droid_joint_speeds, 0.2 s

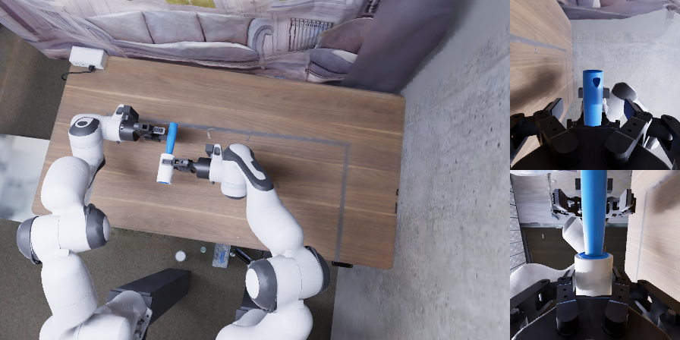R joints -23 42 44 -113 84 120 -102, 552 141 220, -1 100 -1, -1 -1 -100, 46. L joints 6 48 14 -88 -87 73 1, 655 167 220, 1 -100 0, 1 0 100, 85. Camera 348 -203 1426, 18 3 -98, 14 -99 0

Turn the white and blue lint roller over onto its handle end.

[-0.13, -0.08, -0.14, -0.04, -0.13, -0.20, 0.95, 0.93, 0.14, 0.10, 0.04, 0.17, 0.06, -0.14, -0.03, 0.00]
